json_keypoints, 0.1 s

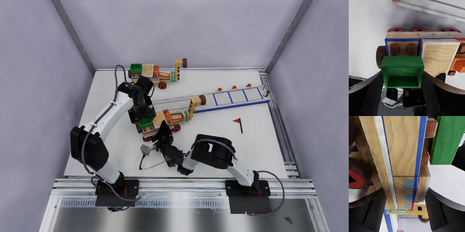R 274 91 106, 89 45 1, -1 -1 100, 64. L 282 176 162, 24 5 -97, 36 -93 4, 63. Camera -173 15 960, 51 2 -86, 1 -100 -2
{"right": {"points": [167.0, 36.8, 105.2, 274.5, 90.8, 64.2, 274.1, 90.3, 147.9]}, "left": {"points": [252.6, 170.8, 278.3, 296.8, 137.7, 163.9, 267.1, 215.2, 160.2]}}

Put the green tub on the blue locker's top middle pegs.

{"right": {"points": [168.2, 36.3, 104.9, 276.0, 89.2, 84.2, 275.8, 89.0, 127.3]}, "left": {"points": [262.5, 168.7, 251.7, 280.0, 161.2, 131.3, 264.9, 200.4, 134.1]}}
